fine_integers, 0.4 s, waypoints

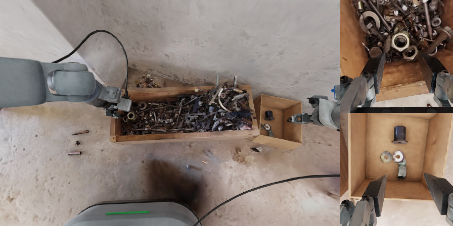R 351 -695 221, 15 -11 -98, -11 -99 9, 51. L 430 29 209, 2 -16 -99, -98 19 -5, 42. Camera 227 -158 868, 27 -1 -96, -5 -100 0
35119,-69517,22066,30302,-1594,2359,5125,42987,2860,20875,19299,-23606,2133,4182

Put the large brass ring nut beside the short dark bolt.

35140,-69510,22069,30314,-1579,2360,5154,43177,2099,13139,19116,-23924,1904,4240
